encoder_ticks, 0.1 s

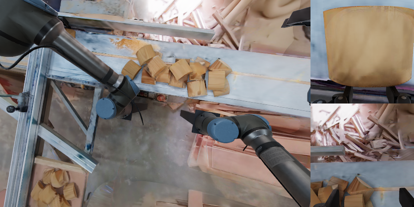R joints -73 -55 -112 -78 84 15, 377 -358 508, 45 1 -89, 0 -100 -1, 87. L joints -34 -134 -76 -59 88 229, 525 836 116, 2 0 -100, -12 99 0, 51. Camera 75 -2 857, 0 9 -100, 17 -98 -9
1212,1418,774,1163,3007,2218,87,1666,526,1181,1374,3047,4656,51

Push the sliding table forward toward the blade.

1212,1418,774,1163,3007,2218,88,1675,531,1175,1369,3056,4583,51
